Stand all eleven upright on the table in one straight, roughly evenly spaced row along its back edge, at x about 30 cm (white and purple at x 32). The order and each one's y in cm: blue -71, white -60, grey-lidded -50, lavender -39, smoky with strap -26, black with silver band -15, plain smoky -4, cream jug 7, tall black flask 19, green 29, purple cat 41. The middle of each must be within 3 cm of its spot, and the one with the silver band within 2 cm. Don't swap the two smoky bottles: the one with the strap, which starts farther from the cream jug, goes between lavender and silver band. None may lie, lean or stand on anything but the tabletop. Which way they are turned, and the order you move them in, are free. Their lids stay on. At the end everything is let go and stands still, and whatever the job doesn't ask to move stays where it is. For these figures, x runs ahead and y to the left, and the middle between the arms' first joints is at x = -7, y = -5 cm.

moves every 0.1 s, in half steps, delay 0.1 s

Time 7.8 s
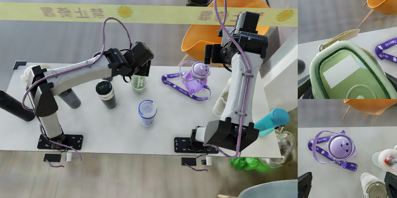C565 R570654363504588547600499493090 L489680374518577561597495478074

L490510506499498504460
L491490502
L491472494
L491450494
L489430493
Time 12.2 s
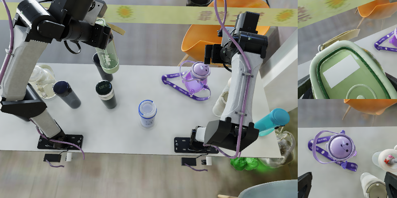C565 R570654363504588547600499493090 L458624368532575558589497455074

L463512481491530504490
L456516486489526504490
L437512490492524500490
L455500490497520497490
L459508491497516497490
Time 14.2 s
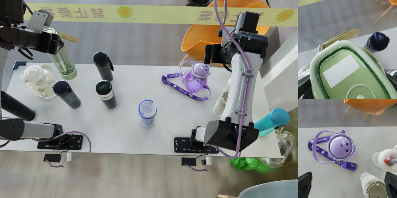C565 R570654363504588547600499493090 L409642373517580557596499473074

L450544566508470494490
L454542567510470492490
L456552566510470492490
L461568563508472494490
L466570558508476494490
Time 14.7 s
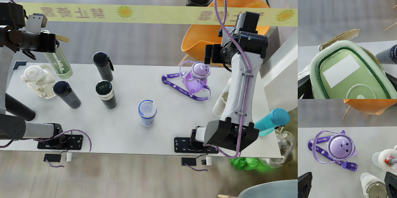C565 R570654363504588547600499493090 L399653381506580560600498492074

L472572551508480494490
L477572548510484494490
L485560540509488496490
L490550533509492496490
L493540531512494494490
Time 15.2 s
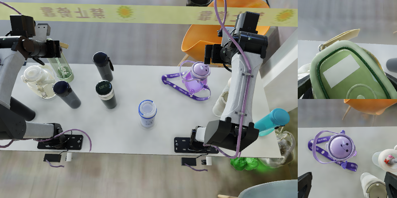C565 R570654363504588547600499493090 L395668385499580559600499503074

L496538528510496494490
L499528522510498494490
L497520520509498496490
L498518518507500495490
L498518516507500495490
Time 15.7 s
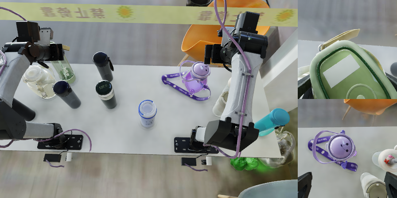C565 R570654363504588547600499493090 L394675387498579561600498505074

L499520512505500495490
L499518512505500495490
L499518512505500495490
L499518512505500495490
L499514512505500495490
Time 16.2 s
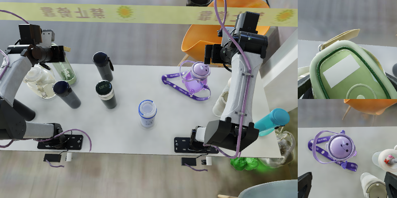C565 R570654363504588547600499493090 L394678387498579561600499505074

L500510510505500495490
L500504510505500495490
L500504510505500495490
L500504508505500495490
L500504508503500495490
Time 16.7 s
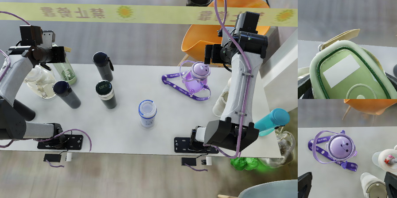C565 R570654363504588547600499493090 L394679388498579562600498505074

L501504506503500495490
L503502507
L505502503
L505502503
L504502501
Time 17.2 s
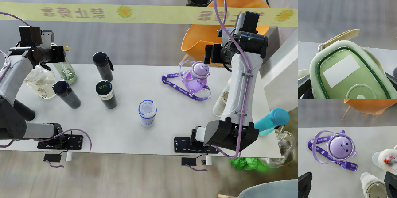C565 R570654363504588547600499493090 L394679389499577563600497506074

hold
hold
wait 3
L500506500
L500508500
L500508500498500500517
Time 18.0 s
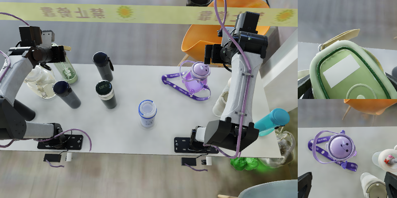C565 R570654363504588547600499493090 L394679389499577563600496506074

L500508500500500500517
L500506500500500500516
L499510496
L500514490494500501500
L501514488492500500500
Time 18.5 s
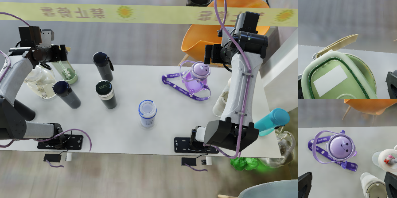C565 R570654363504588547600499493090 L394678390499575566600496506090

L503498478492500500500
L504482466492500500500
L505450442494500501500
L505418425
L513400419496510501500
L519406416492518500500
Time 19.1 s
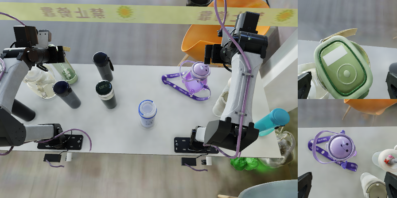C565 R570654363504588547600499493090 L394671383499576565600496506090

L539438419479528501500
L555464420471534502500
L559482431471534502500
L571488434470534503500
L574492435470532505500
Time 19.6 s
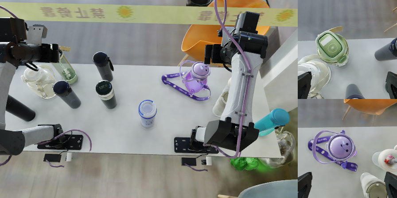C565 R570654363504588547600499493090 L401656373508578561600496491090

L578488436472532506500
L573492433473530508500
L567496431475528509500
L565502431475526509500
L559514430479524510500
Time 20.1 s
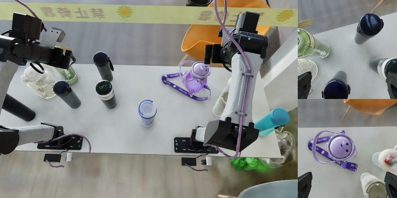C565 R570654363504588547600499493090 L419653363521585548595495468090

L553524428483524511500
L550530427488524509500
L541542427494524509500
L537548430499524506500
L535550436503524503500
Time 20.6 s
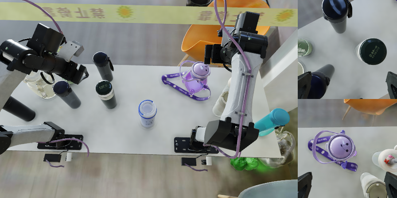C565 R570654363504588547600499493090 L432658350527589537586495449090

L525528465506514499500
L526530477507516497500
L526534483509516498500
L527544480506518499500
L524530483506516499500
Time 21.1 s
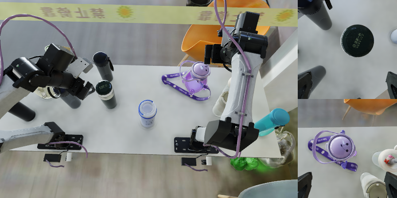C565 R570654363504588547600499493090 L438667341533588533578495437090

L519520498506510499500
L515520506506508499500
L513522507506508501500
L511520507504508501500
L511514505504508501500
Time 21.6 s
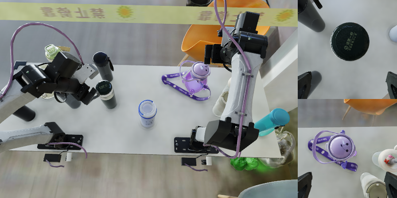C565 R570654363504588547600499493090 L442674341536587533574495433090

L507510504503508503500
L508512502502506502500
L507516504502506502500
L507520504499504504500
L506516501499504504500
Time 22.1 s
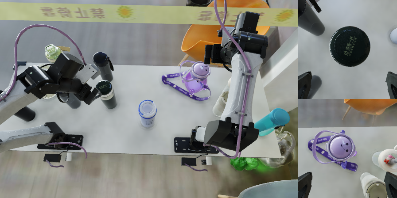C565 R570654363504588547600499493090 L443675342537586534573496432090

L504510499
L501506496
L499506496
L499504494
L499504494499504504500
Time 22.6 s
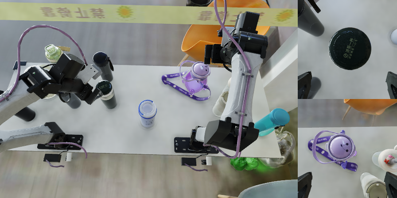C565 R570654363504588547600499493090 L443676343537586534573496432090

L499504494
L497504495
L497504497
L497504497
L497504497
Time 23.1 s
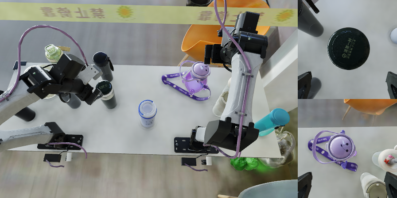C565 R570654363504588547600499493090 L444676343537586534572496431090

L497504497
L496502499
hold
hold
hold
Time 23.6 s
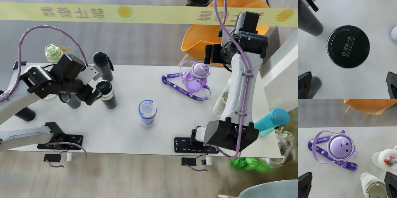C565 R570654363504588547600499493090 L444677342536587533572496431090

hold
L505520507
L511540515
L521560525
L535562537
L541554544508500492500
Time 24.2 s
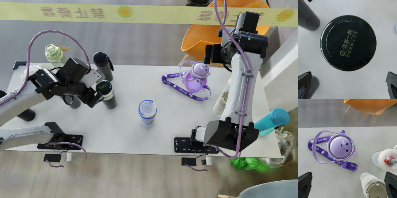C565 R570654363504588547600499493090 L444685342533590529572496430090

L543546547510500490500
L539532544511500488500
L536524539511500488500
L529512533510498490500
L524506528508498492500
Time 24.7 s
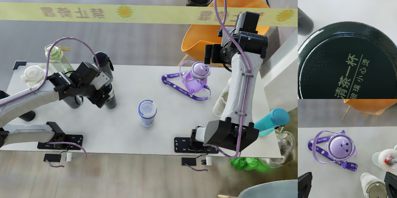C565 R570654363504588547600499493090 L449698348533589530571497430090

L519498523508498492500
L515496516506498493500
L509494512506498493500
L508494510503498495500
L506496510503498495460
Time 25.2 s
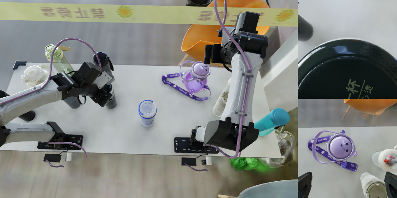C565 R570654363504588547600499493090 L450698349535588531571497430090

L506496510503498497460
L505496507503500497460
L505496507503500497460
L505496507503500497460
L503476505
